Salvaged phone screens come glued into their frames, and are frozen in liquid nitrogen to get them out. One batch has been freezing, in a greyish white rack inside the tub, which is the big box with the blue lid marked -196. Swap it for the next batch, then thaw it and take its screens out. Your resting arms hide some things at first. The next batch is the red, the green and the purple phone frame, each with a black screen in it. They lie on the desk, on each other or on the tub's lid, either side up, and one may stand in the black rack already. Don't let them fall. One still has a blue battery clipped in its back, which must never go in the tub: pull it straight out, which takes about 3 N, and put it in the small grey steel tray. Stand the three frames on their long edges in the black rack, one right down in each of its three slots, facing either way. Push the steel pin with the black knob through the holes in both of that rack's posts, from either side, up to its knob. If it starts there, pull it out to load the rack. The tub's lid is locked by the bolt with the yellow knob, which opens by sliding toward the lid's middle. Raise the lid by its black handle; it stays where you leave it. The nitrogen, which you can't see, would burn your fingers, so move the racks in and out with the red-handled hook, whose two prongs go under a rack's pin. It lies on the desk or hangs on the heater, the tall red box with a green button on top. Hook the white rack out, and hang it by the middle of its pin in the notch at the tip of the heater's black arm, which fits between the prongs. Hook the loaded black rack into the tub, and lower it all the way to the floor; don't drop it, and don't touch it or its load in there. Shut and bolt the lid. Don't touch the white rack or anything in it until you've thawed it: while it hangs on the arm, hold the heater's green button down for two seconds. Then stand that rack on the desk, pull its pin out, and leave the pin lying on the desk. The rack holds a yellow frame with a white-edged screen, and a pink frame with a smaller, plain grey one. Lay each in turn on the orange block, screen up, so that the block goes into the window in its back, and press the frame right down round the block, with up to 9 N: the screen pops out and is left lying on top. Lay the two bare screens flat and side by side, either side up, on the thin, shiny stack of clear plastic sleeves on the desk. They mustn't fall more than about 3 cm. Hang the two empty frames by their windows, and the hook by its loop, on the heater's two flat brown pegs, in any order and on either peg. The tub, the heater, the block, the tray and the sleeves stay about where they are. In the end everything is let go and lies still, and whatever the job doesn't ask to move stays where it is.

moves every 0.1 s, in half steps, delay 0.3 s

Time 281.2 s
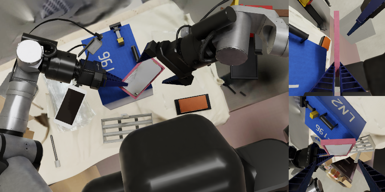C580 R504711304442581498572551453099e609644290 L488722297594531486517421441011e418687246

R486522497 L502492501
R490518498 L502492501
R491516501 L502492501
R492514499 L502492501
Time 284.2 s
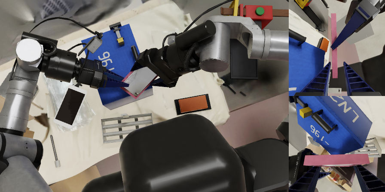C580 R496722303441581497572551454073e603651294 L488720297595529486515421441032e418687247

R555530471487514500490 L496508499
R548536462481520499490 L496508499
R542540456477524500490 L498508499
R526526469483516500490 L498508499
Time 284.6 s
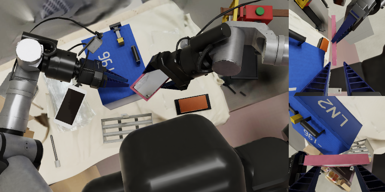C580 R507726301441581497571550450073e610650289 L488720297595529486515421441032e418687247

R529528472481518499490 L517512489511504510507
R536534471476526502490 L535514479522508521507
R550546474472528500490 L543516471525512524510
R551544485472528500490 L541518470526512522507
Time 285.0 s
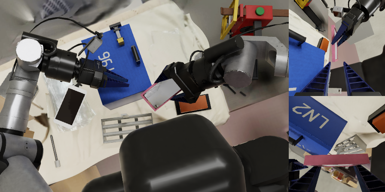C580 R515733294441581495563542434073e616649283 L489720297594530486516422439034e418687246

R553544500473530498490 L540522472528512523511
R555546508473530498490 L538524473527512525508
R556544516475530499490 L538526473527512525511
R557546519475530499490 L536526477528510523508
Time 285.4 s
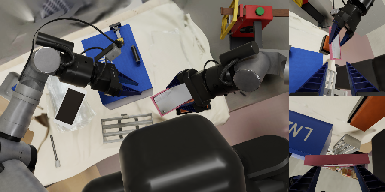C580 R524741289439579491548527416073e620649278 L498723293588546487522437425046e415686244

R534528513485518499490 L520516486517506513500
R532526516485518499490 L519516488517508513507
R541532522478524501490e506532485 L525528490522508521507
R536530518484518498490e505528487 L522518487516508514500
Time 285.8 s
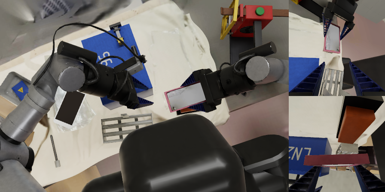C580 R535750292437577489530511405073e623652274 L506727288579561490525455414059e414685244

R510510508494506500490 L522520487519508513508
R497498503 L528530489525508520507
L535530479525512520511
L527526484523510517508
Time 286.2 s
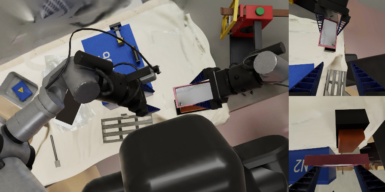C580 R542755295437577489518500402073e624656272 L510730285572569495524468409067e415684246

L519522490518506515500
L510512495510504508500
L507510498508504507507
L506514500512502509507
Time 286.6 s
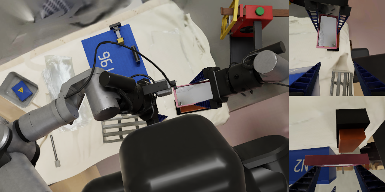C580 R542755295437576488518500402073e624656272 L516736282562578502522485404079e418685249

L510514497510504508500
L505512498508504507500
L504510501508502507500
L504510500509502505500
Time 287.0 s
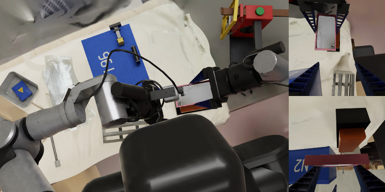C580 R541755295436576488518500402073e623656272 L519738281559581505520492402086e421685251

L506510500509502505500
L504510501507502505500
L501506503
L498504506
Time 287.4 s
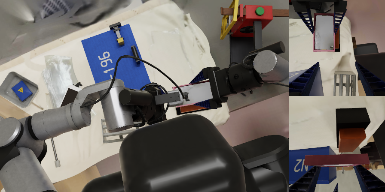C580 R541755295436576488518500402073e623656272 L520739280556583508518497402086e423686252

L498502506
L496502505
L495502507
L495502507
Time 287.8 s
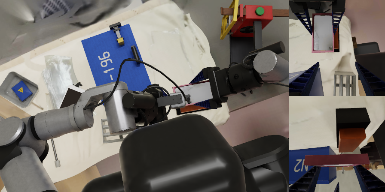C580 R541755295436576488518500402073e623656272 L521740279555583509517499401086e424686252

L495502507
L495502507
L495502507
L495502507
L498502506
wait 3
R501512475
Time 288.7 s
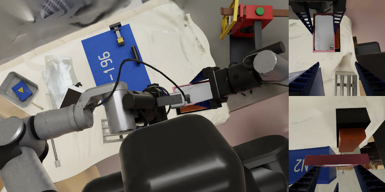C580 R541755295436576488518500402073e624656272 L521740280555583510517500402086e424686252

R504522455502502501490
R505518457
R506514477
R505518487
R504522489
R504522495
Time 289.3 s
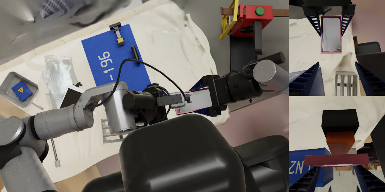C580 R541757289436576489518501402073e625657270 L521740280554583510517500402086e424686252

R505520498
R505518498
R505518498
R504518495
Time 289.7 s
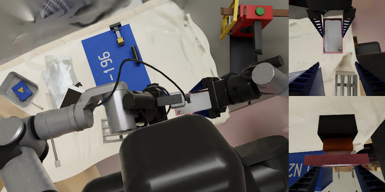C580 R542761288436576490518501402073e624660270 L521740280554583510517500402086e424686252

R504516495
R505516498
R505516498
R505518498
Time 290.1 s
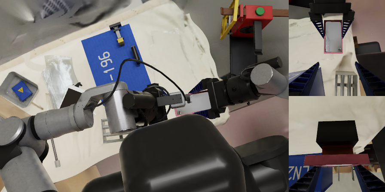C580 R542764288436576489518501402073e624662270 L521740280554583510517500402086e424686252

R505516498
R505516498
R505512498
R503506497
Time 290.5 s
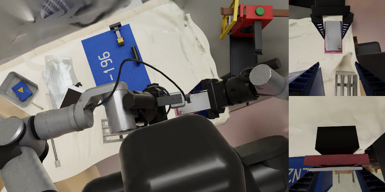C580 R542766288436576489518501402073e623664270 L521740280554583510517500402086e424686252

R503504497
R503504497
R503502497
R503502497
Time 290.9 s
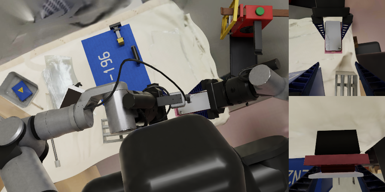C580 R542768288436576489518501402073e623666270 L521740280554583510517500402086e424686252

R503502497
R503502497
R503502497
R503502497
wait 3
L519522507
L538544514
L542552513
L539552515
L539550515
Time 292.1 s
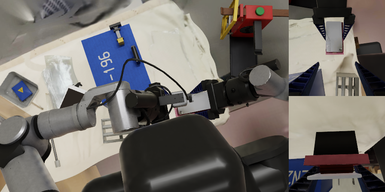C580 R542768288436576489517501402073e623666269 L524743281554583510517501402086e426687253

L534544513
L524532511500502500500
L519528507
L518524504
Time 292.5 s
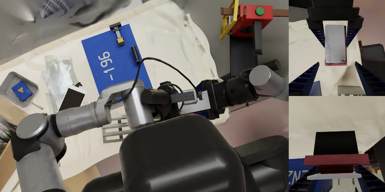C580 R543768288436576489518501402073e623666269 L532753285554583510517500402086e435692254

L514522503
L511518504
L506510500
L506508500
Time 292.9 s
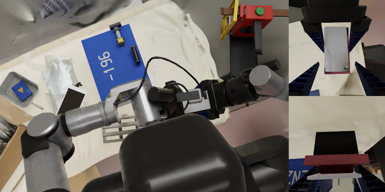C580 R543768288436576489518501402073e623666269 L536758286554583510516501401086e440694254

L506510500
L507512498
L506512500
L508512501e505494508
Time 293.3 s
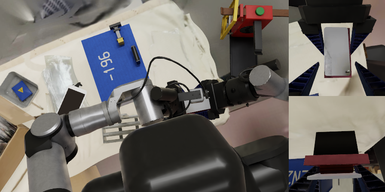C580 R543768288436576489518501402073e623666269 L538761287554583510517501401086e442695254

L506510500e505492510
L503504497498500499460
L502500494496500499460
L502498494498500499460
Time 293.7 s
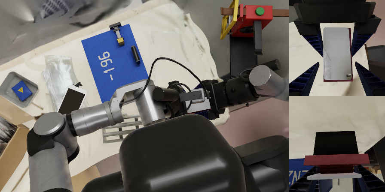C580 R543768288436576489518501402073e623666269 L539763287554583510517501401086e443695255

L501498496498500499460
L503498497498500499460
L501498498498500499460
hold
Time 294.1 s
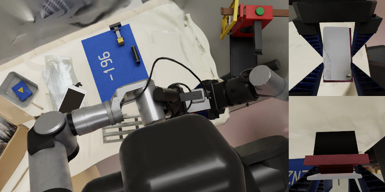C580 R543768288436576489518501402073e623666269 L539763287554583510517501401063e443695255

hold
hold
hold
hold
hold
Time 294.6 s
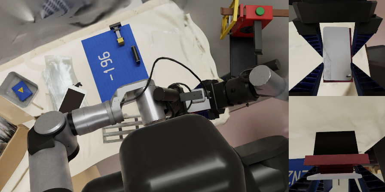C580 R543768288436576489518501402073e623666269 L539763287554584510517500401063e443694255

L491486497
L480472497
L467456496
L459448491
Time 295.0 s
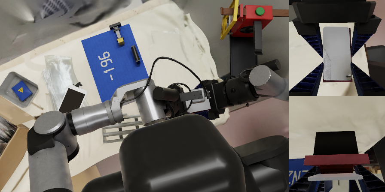C580 R543768288436576489518501402073e623666269 L539763287554584509517500401062e442694255

L462452492
L462454488
L454454485500498500490
L454456485
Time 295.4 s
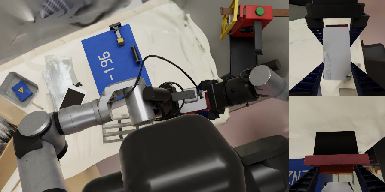C580 R543768288436576489518501402073e623666269 L531754285554584509517500401062e435690255

R498488499 L452458480501496498490
R498474499 L446462478501494498490
R496466500 L444466473500494500490
R495476502 L466478481
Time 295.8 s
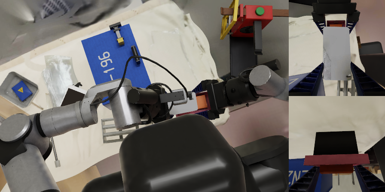C580 R543768288436576489517501402073e623665269 L522745283554584510518500402062e425686253

R492470510501500496490 L462486486498492499490
R492456516503502492490 L444486485498486499490e457494456
R490448520505500493490 L433484486500486500490e449490447
R492468510 L461490490500492500490
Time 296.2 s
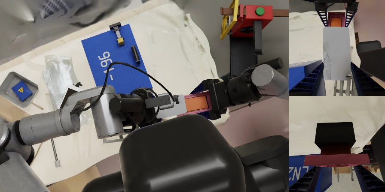C580 R543763287437577489517500402073e624660270 L512739279553584512522500402062e415682248

R492482523503502491490 L459494491498490499490
R493490536504506482490 L442494489498486499490
R489484547509504482490 L429494491497484501490
R491488531506502489490 L456494492498490499490
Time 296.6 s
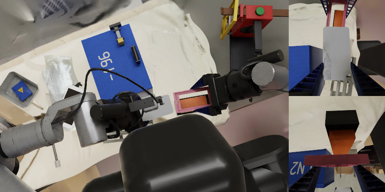C580 R542756290441581491516501401073e624652272 L501737277552584517530500405062e407679239

R491488529505502487490 L455494494500488500490
R495492537503504480490 L442494489500486500490
R487486546507502481490 L429494489497484501490
R490490528505502487490 L456496492498490499490
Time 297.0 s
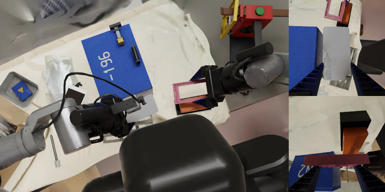C580 R542754298451587497512503401073e621649276 L489735276550584521539500408062e399674229

R491490529505502487490 L454498498500488500490e484480456
R492490538505504481490 L439498497498484499490e482470444
R488486549508504479490 L427498501497482501490
R490488533504502489490 L457500501500488500490
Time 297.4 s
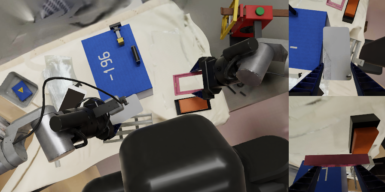C580 R542753305463593501509504401073e618648281 L477734274547584525547500412062e393666219

R495490532505502487490e483516517 L457504507500486500490
R500490540506506479490e474520524 L442506513500482500490
R493488547506506479490 L428508516499480502490
R499486549508506479490 L433510520497480501490
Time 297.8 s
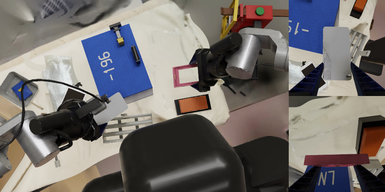C580 R541752312476597505507507400073e614650286 L466734275545585529556499417062e391660210

R501486549508506479490 L432514528497478501490
R502486548506506477490 L433514531499478502490
R500490530505504487490 L460510517500488500490
R500490528504502489490 L463512520498488499490
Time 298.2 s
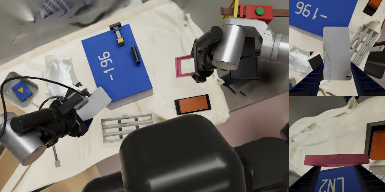C580 R542750321492599509503510401073e608653291 L452735279539585534567499426062e390654205

R510492536505504481490 L450518533498482499490
R505488544506506479490 L440520540499478502490
R504490529503504486490 L462514527500486500490
R505490532506504485490 L462520528499488502490
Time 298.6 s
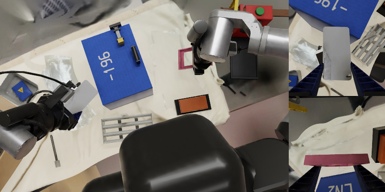C580 R544748328505599513502512401073e601654296 L442738284535586538575499434062e390653204

R513490539506506479490 L454530536499484502490
R509486544506506477490 L449534541499482502490
R515486546506506477490 L452542542499484502490
R513486545506506477490e452514514 L457548542499486502490e511554521
